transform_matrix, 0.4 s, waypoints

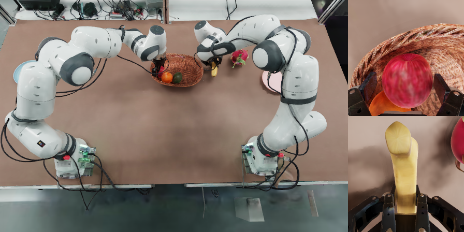R 552 -322 33, -11 -41 -91, -16 -89 42, 33. L 499 47 56, 1 3 -100, 91 -41 -1, 83. Camera -233 -20 1101, 37 -2 -93, -2 -100 1
right matrix: 0.982 -0.156 -0.106 0.552 -0.186 -0.893 -0.409 -0.322 -0.030 0.421 -0.906 0.033; gripper: 0.033
left matrix: 0.411 0.912 0.006 0.499 0.911 -0.411 0.029 0.047 0.029 -0.006 -1.000 0.056; gripper: 0.083

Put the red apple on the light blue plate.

right matrix: 0.980 -0.178 -0.087 0.561 -0.199 -0.880 -0.431 -0.323 0.000 0.440 -0.898 0.025; gripper: 0.055
left matrix: 0.433 0.902 -0.001 0.499 0.902 -0.433 0.002 0.043 0.001 -0.002 -1.000 0.056; gripper: 0.027
